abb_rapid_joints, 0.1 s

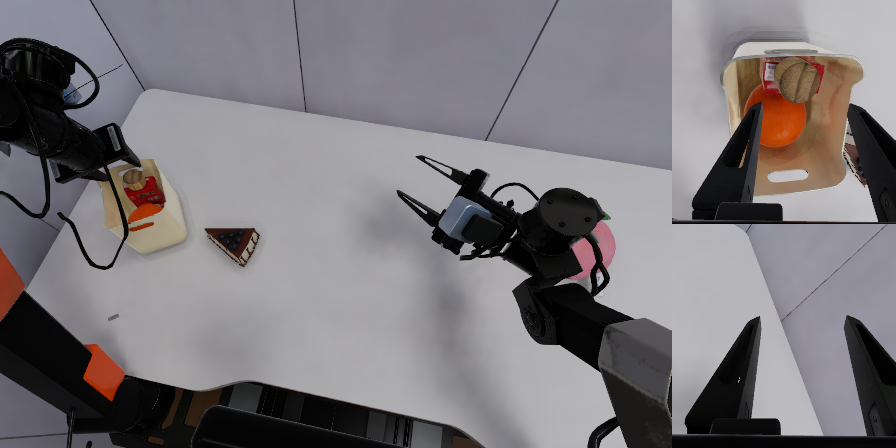R joints 23 107 -49 -55 40 -41, 371 -47 222, 45 89 -5, 69 -31 66, 49. L joints 15 107 -104 68 -2 -22, 335 415 148, 31 2 -95, 56 -81 16, 55. Camera 60 -8 668, 44 10 -89, 22 -98 0
T_ROB_R: MoveAbsJ [23.0,106.5,-49.5,-55.3,40.2,-40.8], vmax, fine, tool0;
T_ROB_R: g_MoveTo 48.7;
T_ROB_L: MoveAbsJ [14.9,107.3,-103.9,68.2,-2.0,-21.6], vmax, fine, tool0;
T_ROB_L: g_MoveTo 55.1;

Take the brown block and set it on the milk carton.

T_ROB_R: g_MoveTo 49.2;
T_ROB_L: MoveAbsJ [10.3,99.7,-95.1,61.0,5.2,-24.0], vmax, fine, tool0;
T_ROB_L: g_MoveTo 68.6;
